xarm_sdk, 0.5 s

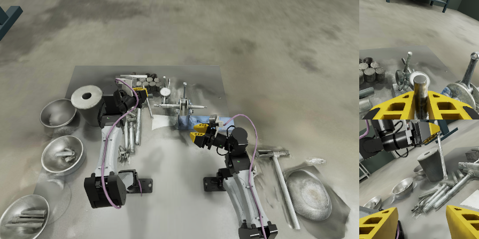R 161 -68 286, 41 91 -1, 82 -38 -43, 50. L 355 156 326, 80 -55 -23, -48 -82 30, 12. Camera -193 20 969, 52 -3 -85, -3 -100 2
right.set_servo_cartesian([161.4, -68.2, 286.1, -92.0, -64.2, -22.7])
right.set_gripper_position(453)
left.set_servo_cartesian([354.6, 155.5, 326.1, 126.8, -67.7, 20.8])
left.set_gripper_position(104)

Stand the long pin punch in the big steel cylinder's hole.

right.set_servo_cartesian([160.6, -69.2, 287.4, -92.5, -63.4, -22.2])
right.set_gripper_position(448)
left.set_servo_cartesian([434.4, 313.8, 377.6, 142.2, -79.6, 38.1])
left.set_gripper_position(0)
